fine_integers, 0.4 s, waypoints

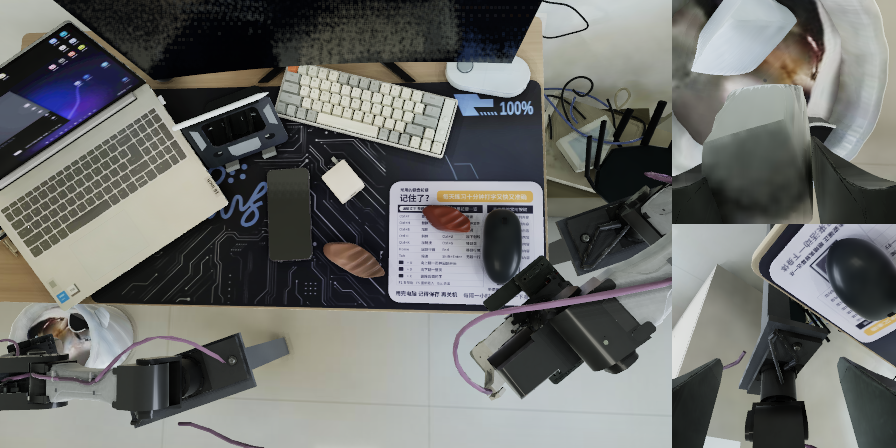R -70 -199 877, 3 -1 -100, 94 35 2, 86. L 182 896 331, 31 51 -81, 95 -15 27, 47. Camera -4 7 1724, 17 6 -98, -32 -94 -12
-6973,-19932,87680,17793,25592,145,8582,18180,89598,33063,-20736,-19275,-8939,4688

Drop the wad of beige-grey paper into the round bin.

-6954,-19946,87693,17807,25596,159,8674,16483,88975,32658,-20433,-19451,-8510,4210
